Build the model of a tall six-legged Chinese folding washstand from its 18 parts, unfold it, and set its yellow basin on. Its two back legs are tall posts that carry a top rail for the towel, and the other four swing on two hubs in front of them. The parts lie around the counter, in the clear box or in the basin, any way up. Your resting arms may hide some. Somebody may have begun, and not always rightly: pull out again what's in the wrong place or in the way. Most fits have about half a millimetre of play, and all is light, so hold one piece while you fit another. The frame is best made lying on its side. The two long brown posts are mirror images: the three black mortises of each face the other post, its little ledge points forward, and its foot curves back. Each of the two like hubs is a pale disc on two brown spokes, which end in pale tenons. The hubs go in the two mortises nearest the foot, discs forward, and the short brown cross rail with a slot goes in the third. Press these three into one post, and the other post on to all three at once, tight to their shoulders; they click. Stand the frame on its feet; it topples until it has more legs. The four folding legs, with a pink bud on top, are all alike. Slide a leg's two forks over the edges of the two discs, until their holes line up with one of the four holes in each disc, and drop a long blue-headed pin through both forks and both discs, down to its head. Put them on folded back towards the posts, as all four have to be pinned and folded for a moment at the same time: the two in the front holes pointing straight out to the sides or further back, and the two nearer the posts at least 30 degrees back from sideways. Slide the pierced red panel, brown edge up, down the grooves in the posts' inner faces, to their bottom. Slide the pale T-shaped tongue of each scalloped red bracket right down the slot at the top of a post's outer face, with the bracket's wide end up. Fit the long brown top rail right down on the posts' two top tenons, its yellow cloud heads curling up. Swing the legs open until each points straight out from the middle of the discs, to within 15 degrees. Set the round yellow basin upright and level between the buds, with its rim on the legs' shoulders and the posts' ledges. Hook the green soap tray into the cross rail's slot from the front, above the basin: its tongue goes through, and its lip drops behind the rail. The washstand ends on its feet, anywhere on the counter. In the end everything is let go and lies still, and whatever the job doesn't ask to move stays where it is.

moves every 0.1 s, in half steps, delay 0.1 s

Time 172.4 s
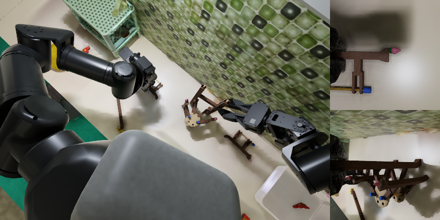C581 R551660277443571540443500418016e595564179 L481712310500600500573500568012e407619310

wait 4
R500500500500500500524
R500500500500500500524
R500498503500500500521
R500496503500500500509
R500496503
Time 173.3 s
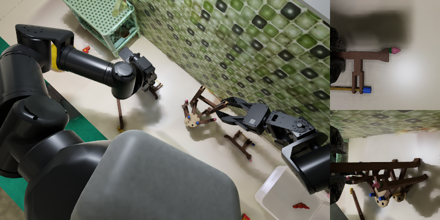C581 R551661276443572540443499418037e595564179 L481712310500600500573500568012e407619309

R501496504
R501496504
R501496504
R501496504
R501496504
R501496504
R501498504
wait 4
R506492495 L500488500
R512486492 L500476500
R521474487 L507464502503506495490
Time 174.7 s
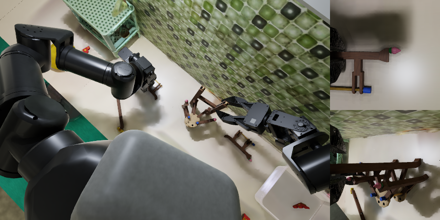C581 R551659276442571540443499418038e595564178 L480711309499600499573501568012e406619310

R526468481 L511456504509510489490
R531452481508502493500 L513456502518516482490
R535440483514504488500 L513462497524522476490
R533420490523506480500 L507472486530528474490
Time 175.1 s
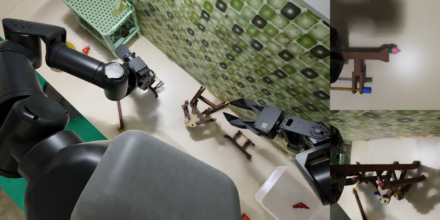C581 R557652273445572542442503419038e594561170 L483703310509599509578487561012e402614310

R532406494530506474500 L507480483533530471490
R512402492530504471494 L503486476536532474490
R499406490525504471494 L500488476537530476490
R463428479508498475491 L499490472539528477490
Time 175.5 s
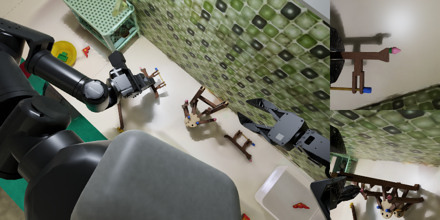C581 R562635271460572557441528424036e591558153 L486697310534588531582455536012e394609307

R441448472493496477494 L499492477541526480490
R419490467481494484492 L499496477544524483490e503530485
R409524468475492492495 L500496479544522483490e512542487
R417568474474494501495 L506496476545524485490
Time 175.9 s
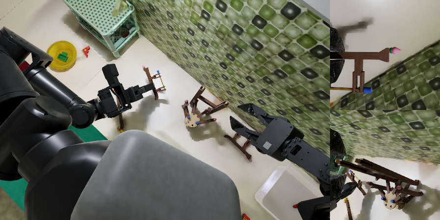C581 R550628265468580551446529421028e587550153 L488692307555567550577436503012e391613302

R427594483478498505500e500464598 L507494478549522487490
R433616484479502510500e509490608 L508498472552520492490
R439624484481504509500 L511498467554518498490e534566476
R440626486481504509500 L517496464558516503490e537562476
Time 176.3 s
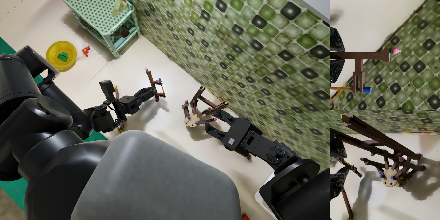C581 R535647263466585540445517418025e587544172 L490689303568542560569436467012e394623297

R439622487482502510500 L523494459561518506490
R447604493487502509500 L526496457562514510490
R455590497488502508500 L529500454563508512490
R469560501493502504500 L543512442559502513490e547558460
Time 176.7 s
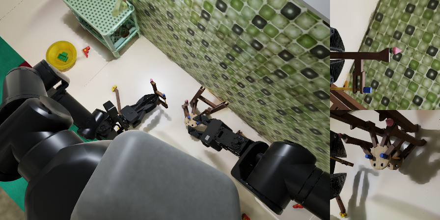C581 R525669262462586532443505418025e589552192 L494687293574517565566462435012e400634291

R480540501 L553524433553498515490e559564455
R491518502 L568524428541498514490
R497508500 L566528435530496514490
L550520457518498508490
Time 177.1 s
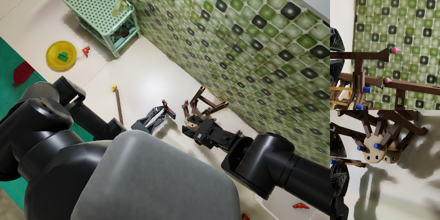C581 R521676262461587530442502418025e589558200 L504692280572502569569494428012e409645282

L536510474511498504490
L519504491507498502490
L510500496
hold
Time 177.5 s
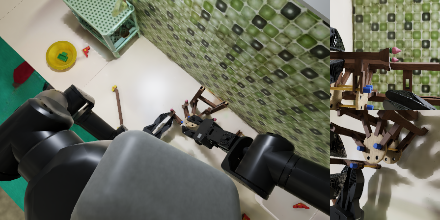C581 R521676262461587531442503418025e589558200 L509694275571500570570501429012e415650276

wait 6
R498506501498500501500
R495514504
R493524504498500504500
R490528504497500505500
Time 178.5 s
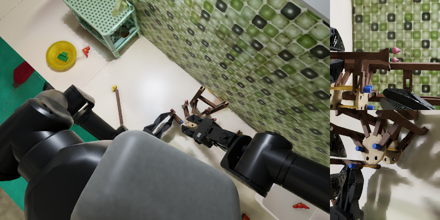C581 R521678263460587530442502418025e589559201 L510694275571500570570501429012e415650276

R491528502
R488524505
R491518505
R493512504
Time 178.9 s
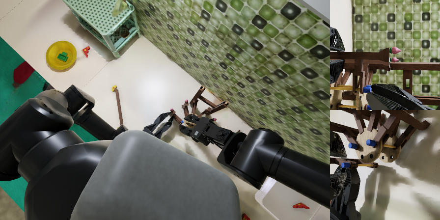C581 R519683264459586529442500418025e589564204 L510694275571500570570501429012e415650276

R497506503
hold
R498500501500500500476
R498498501500500500476
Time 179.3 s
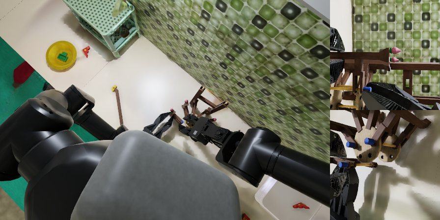C581 R518684264459586529442500418021e589565206 L510694275571500570570501429012e415650276

R500498500500500500483
R500498500498500501492
R500500500498500501492
R500500500500500500492
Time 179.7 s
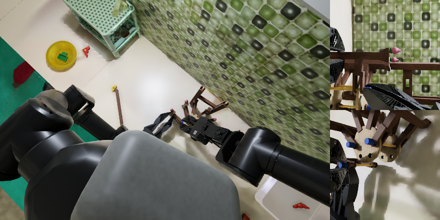C581 R518684264458586529442499418009e588565206 L510694275571500570570501429012e415650276

hold
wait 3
R499490498
R499482498
R500470500
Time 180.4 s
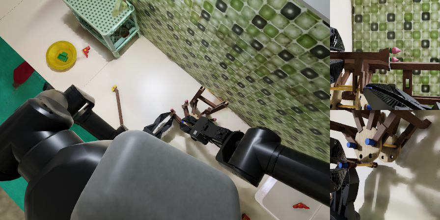C581 R518683264459586529442500418009e588564205 L510694275571500570570501429012e415650276

R500462500
R500458500
R500456500
R498456501
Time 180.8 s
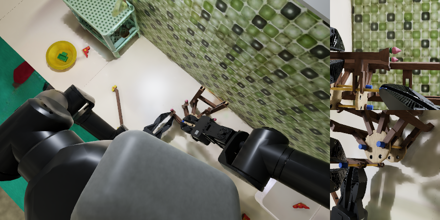C581 R519677264459586529442499418009e588559203 L510694275571499570570501429012e415650276

R498456501
R500456500
R500456500
R501458502
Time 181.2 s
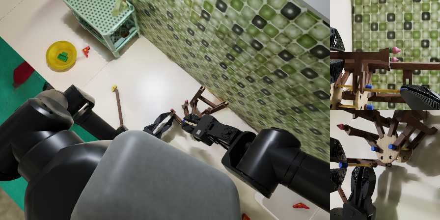C581 R519668264459586529442499418009e587553199 L510694275571500570570501429012e415650276

R501458502
R501466502
R501472502
R500486500
